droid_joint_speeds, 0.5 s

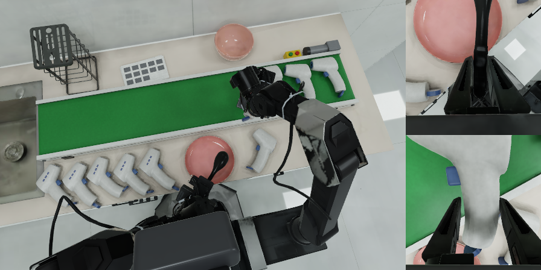R joints 19 112 -84 38 -20 49, 395 -258 115, 32 -19 -93, -55 -83 -2, 39. L joints -76 111 -48 -17 27 -19, 174 -43 111, 48 -47 -74, -68 -73 2, 15. Camera 148 -30 855, 24 -6 -97, -22 -97 0

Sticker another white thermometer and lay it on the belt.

[-0.35, 0.13, -0.07, -0.33, 0.56, -1.46, 1.00, 0.01, 0.00, 0.01, -0.01, 0.00, 0.00, 1.00]
